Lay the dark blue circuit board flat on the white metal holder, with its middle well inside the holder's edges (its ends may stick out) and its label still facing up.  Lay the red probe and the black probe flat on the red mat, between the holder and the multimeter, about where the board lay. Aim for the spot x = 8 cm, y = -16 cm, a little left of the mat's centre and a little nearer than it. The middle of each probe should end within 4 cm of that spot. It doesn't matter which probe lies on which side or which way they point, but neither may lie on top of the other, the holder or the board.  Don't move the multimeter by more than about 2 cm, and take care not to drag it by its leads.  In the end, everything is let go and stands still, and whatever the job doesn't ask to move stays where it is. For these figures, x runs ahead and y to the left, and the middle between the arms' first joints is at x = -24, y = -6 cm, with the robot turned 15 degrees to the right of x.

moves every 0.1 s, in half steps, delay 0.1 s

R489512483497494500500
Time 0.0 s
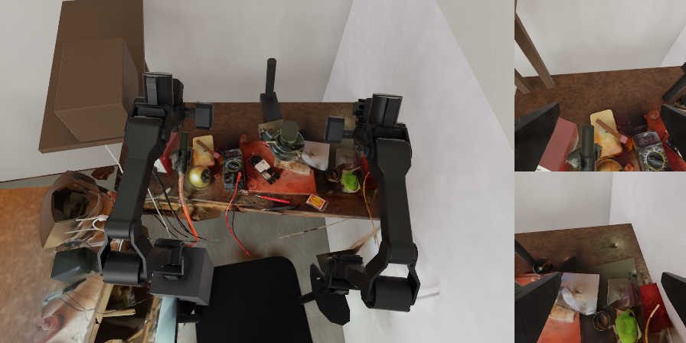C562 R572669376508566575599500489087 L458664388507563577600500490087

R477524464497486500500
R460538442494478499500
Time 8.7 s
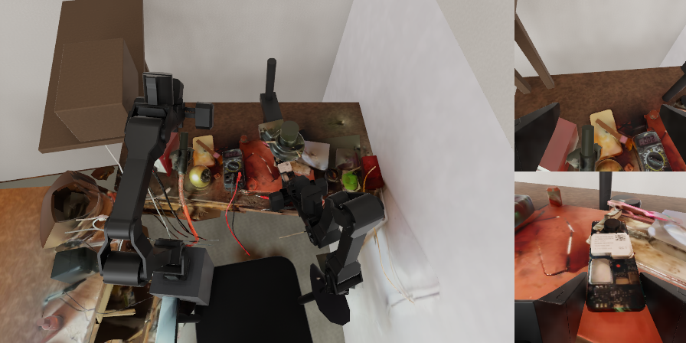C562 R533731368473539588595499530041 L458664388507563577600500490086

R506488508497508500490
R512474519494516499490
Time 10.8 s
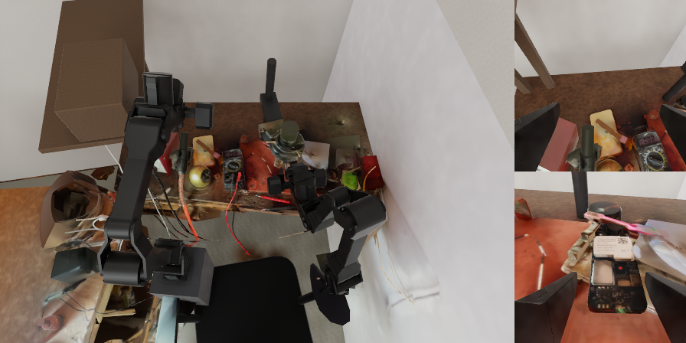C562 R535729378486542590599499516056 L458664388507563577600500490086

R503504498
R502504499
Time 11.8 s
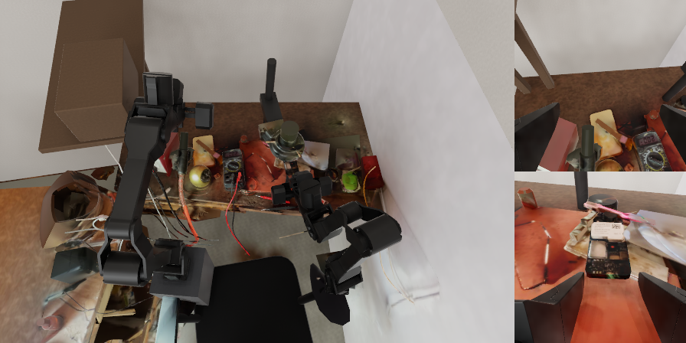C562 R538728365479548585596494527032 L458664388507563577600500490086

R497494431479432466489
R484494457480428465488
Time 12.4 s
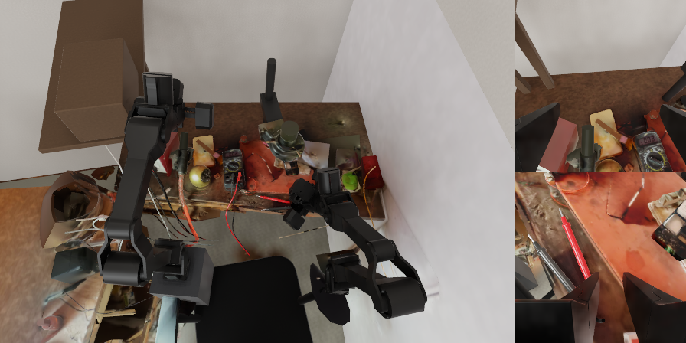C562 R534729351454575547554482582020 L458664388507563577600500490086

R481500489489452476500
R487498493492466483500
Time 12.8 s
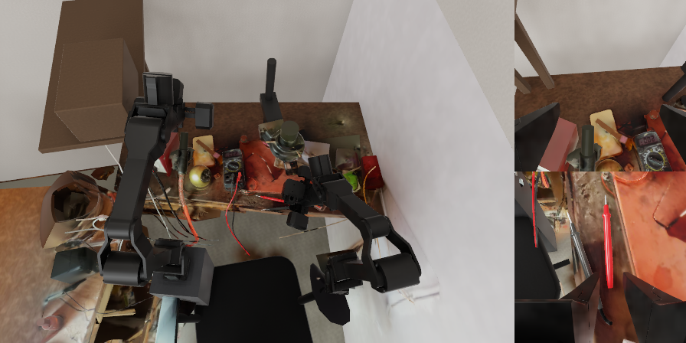C562 R531730348455586523522486596020 L458664388507563577600500490086

R496494505
R499496506
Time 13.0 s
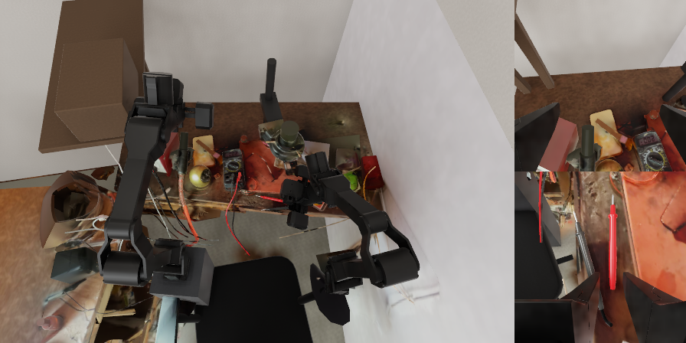C562 R531730347455587522520486597020 L458664388507563577600500490086

R499496506
R499494506
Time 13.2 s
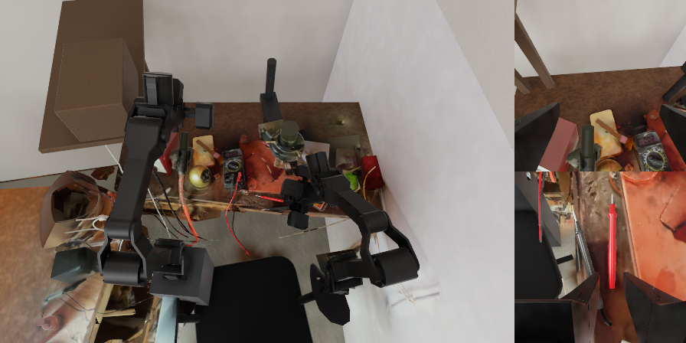C562 R531730348455587522520486597020 L458664388507563577600500490086

R496494505
R498496504
hold
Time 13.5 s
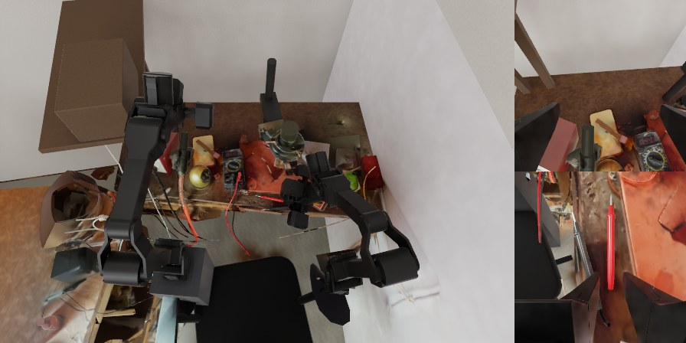C562 R531730348455587522520486597020 L458664388507563577600500490086

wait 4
R491516505
R481532512
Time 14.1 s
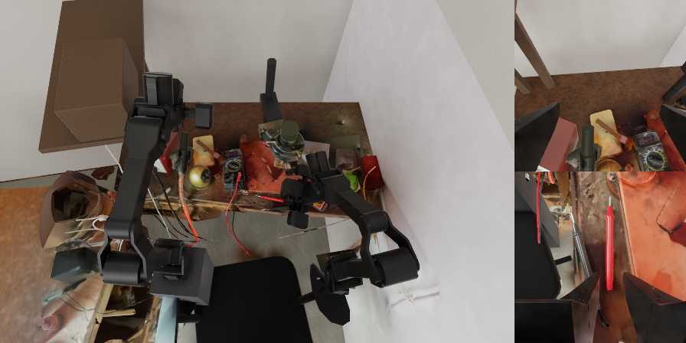C562 R530730348455586522519485597020 L458664388507563577600500490086

R479534512
R482528509
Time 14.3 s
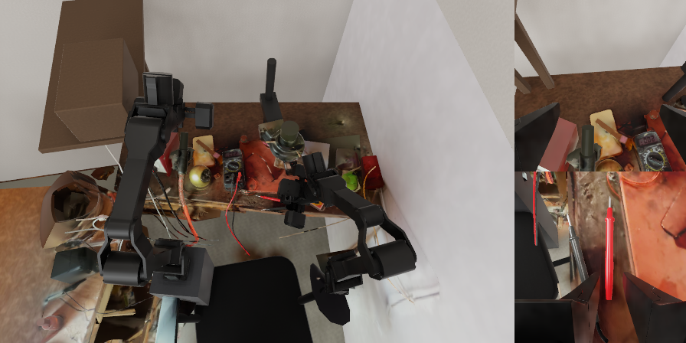C562 R528733350455586523519485597020 L458664388507563577600500490086

R491518505
R497512502
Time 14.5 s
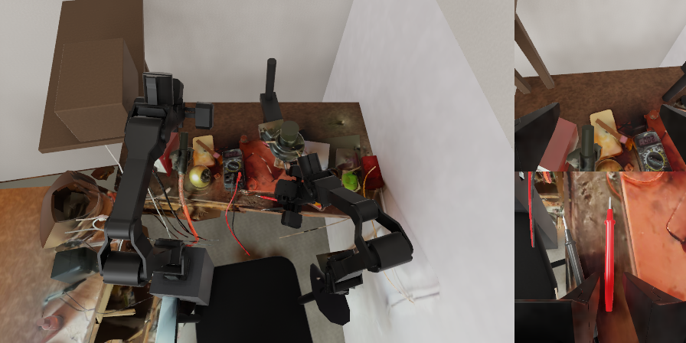C562 R527735350455586523519485597020 L458664388507563577600500490086

R500508500
R502508499
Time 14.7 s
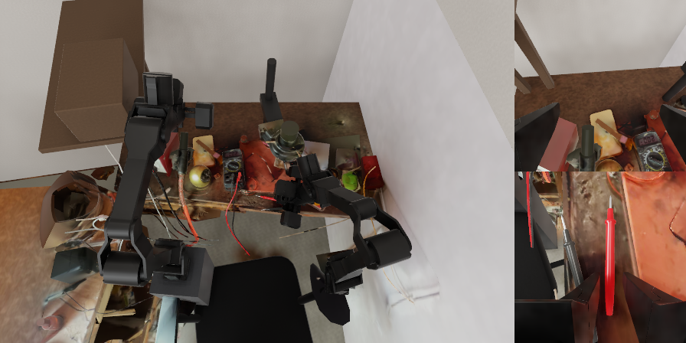C562 R526736350455586523520485597020 L458664388507563577600500490086

R500504500500500500480
R499504498499500498480
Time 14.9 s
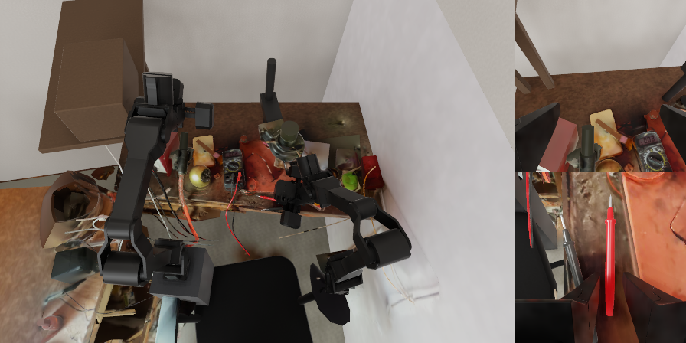C562 R526737350454586522520485597007 L458664388507563577600500490086

R500504500499500498494
R503502500500500500495
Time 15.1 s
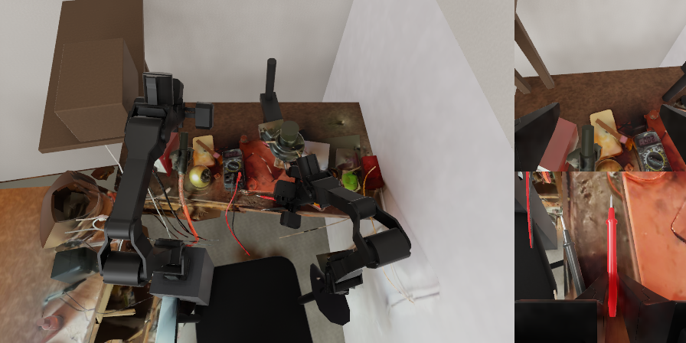C562 R526737351455586523519485597005 L458664388507563577600500490086

R502502499500500500495
R502502499499500498495
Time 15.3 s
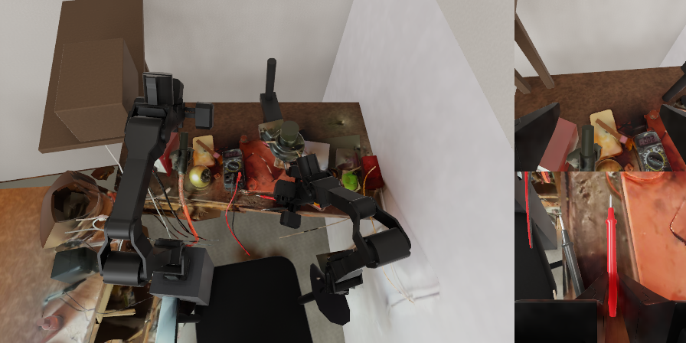C562 R526737351454586523520485597005 L458664388507563577600500490086

hold
hold
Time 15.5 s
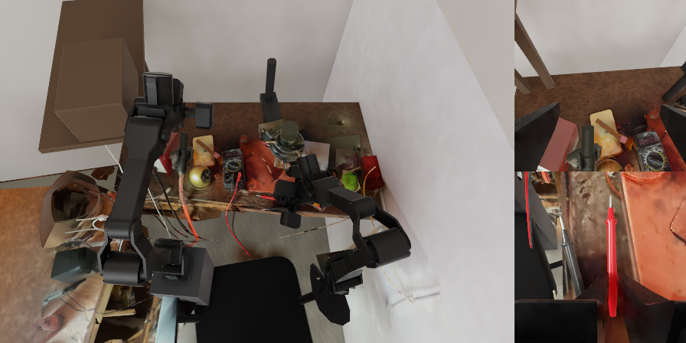C562 R526737351454586523520485597005 L458664388507563577600500490086

hold
hold
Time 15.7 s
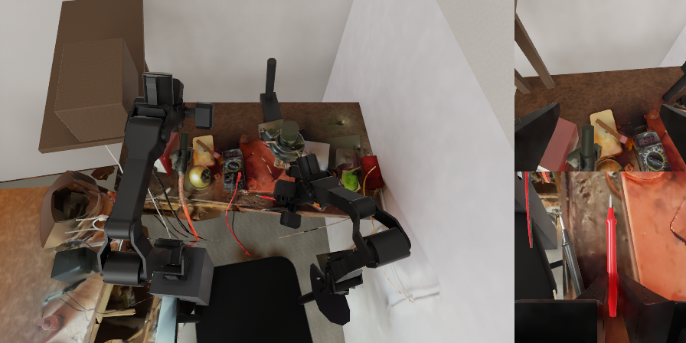C562 R526737351455586523520485597005 L458664388507563577600500490086

hold
R502476493
R503452490
R503432498503518500496
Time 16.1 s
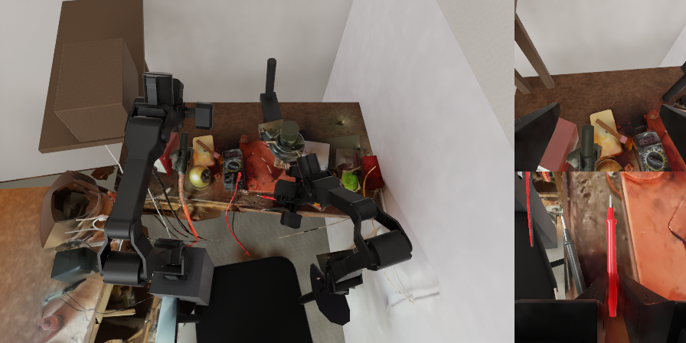C562 R527735350456587522520486597005 L458664388507563577600500490086

R499422506506534501496
R492446526509560498496
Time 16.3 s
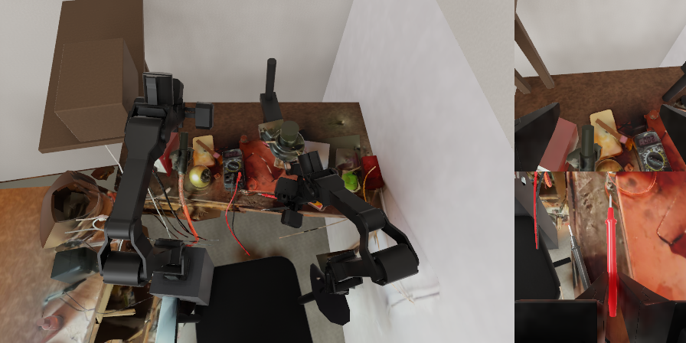C562 R527728349457587526526485595005 L458664388507563577600500490086

R487474538510576497496
R484496545510586497496
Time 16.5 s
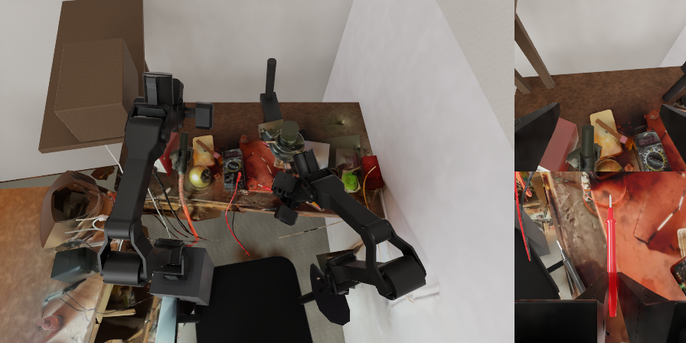C562 R526724352466587537546481587005 L458664388507563577600500490086

R487506545512586499496
R488512537510570500496
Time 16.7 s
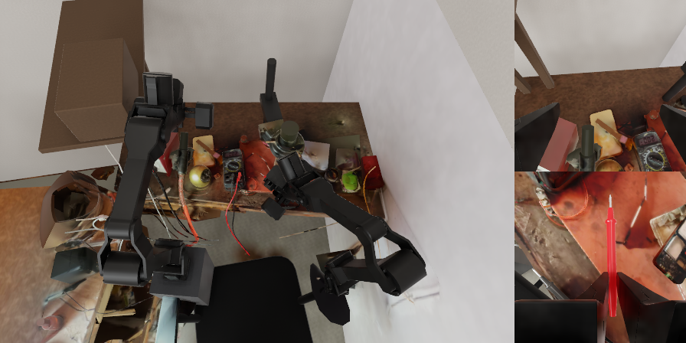C562 R525724356481586548569476569005 L458664388507563577600500490086

R489516531509558498496
R493512523506542498496
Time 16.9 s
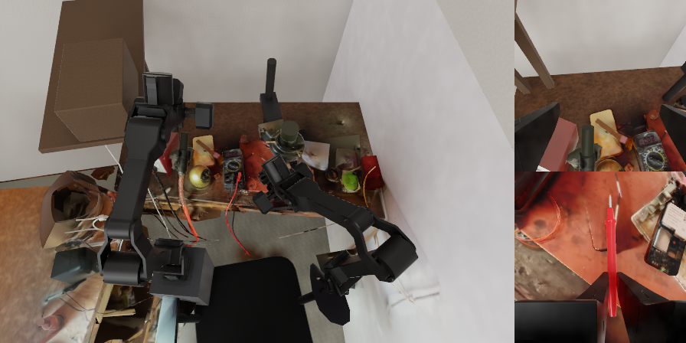C562 R524726360495584554582473550005 L458664388507563577600500490086

R492508519504534499496
R496502511503518500496
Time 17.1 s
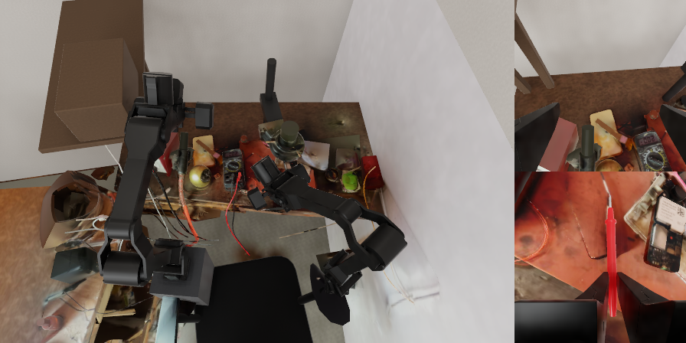C562 R523727362504583556588471537005 L458664388507563577600500490086

R498498504
hold
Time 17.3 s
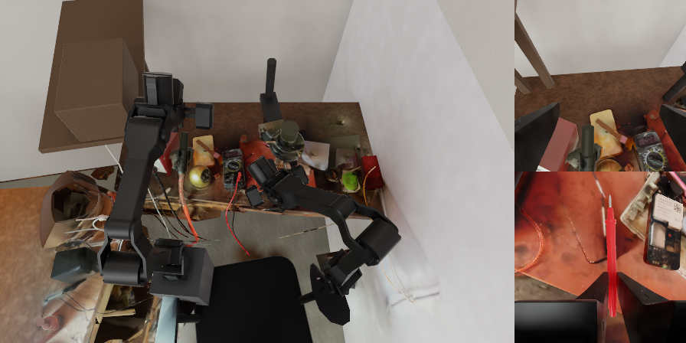C562 R523728362507582556590470532005 L458664388507563577600500490086

R497496502
R497496502
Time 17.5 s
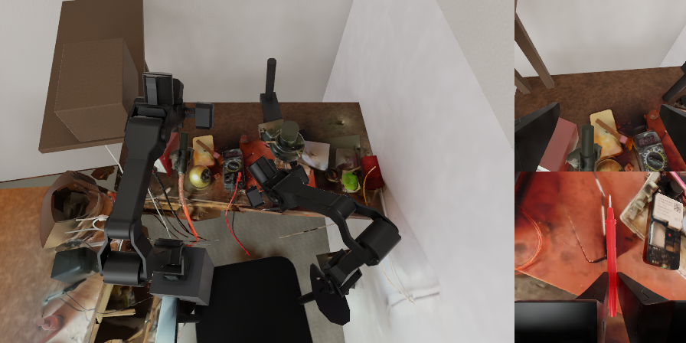C562 R523728363507582557590470532005 L458664388507563577600500490086

R497496502
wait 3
R496506508
R495512514
R495514516
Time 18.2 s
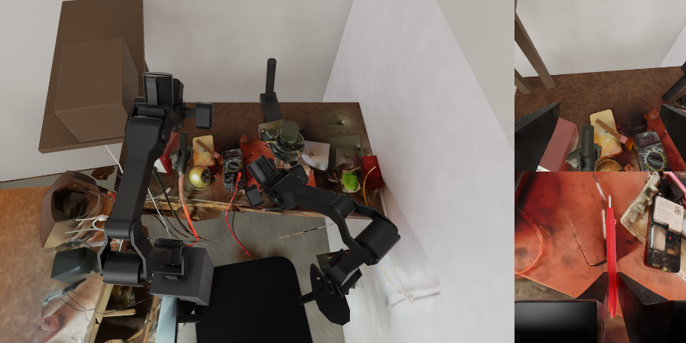C562 R522728364507582557590470532005 L458664388507563577600500490086

R495512514
R498508507
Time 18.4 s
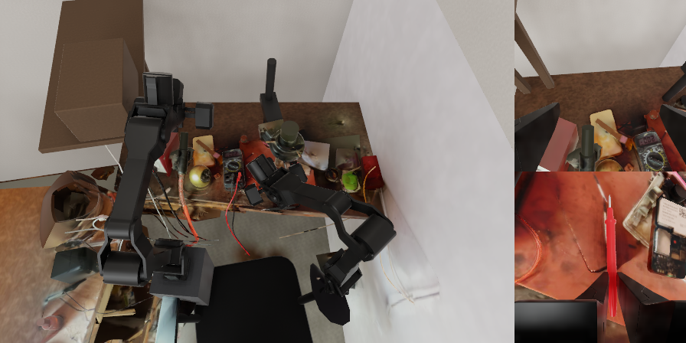C562 R522729365507582557590470532005 L458664388507563577600500490086

R498508501
R497506500500500500517
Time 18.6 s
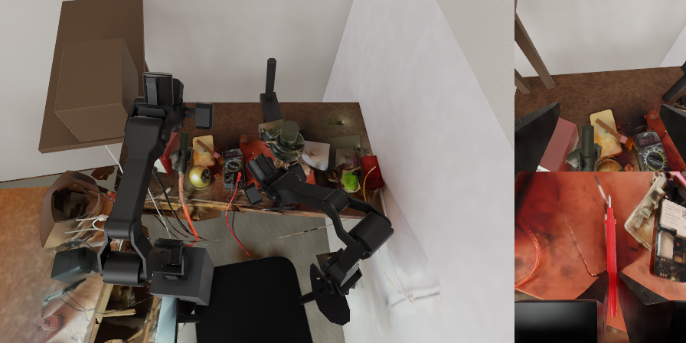C562 R522730366507582557590470532005 L458664388507563577600500490086

R500506500500500500517
R502504499498500501515
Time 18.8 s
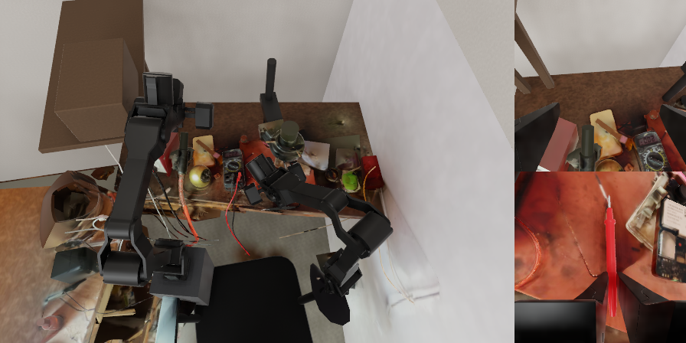C562 R522731366507582557590470532015 L458664388507563577600500490086

hold
hold
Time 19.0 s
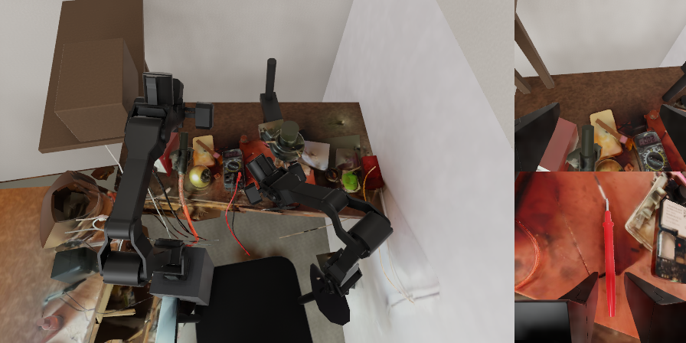C562 R522731366506582557590471532020 L458664388507563577600500490086

R502504499
hold
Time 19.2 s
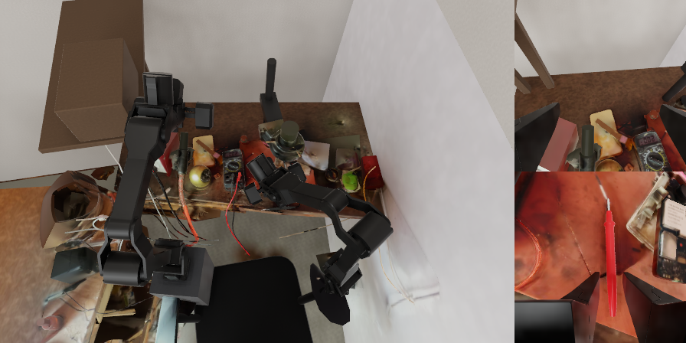C562 R522731366506582557590471532020 L458664388507563577600500490086

R508482484503492500500
R511460469508486501500
R517468457500454497500
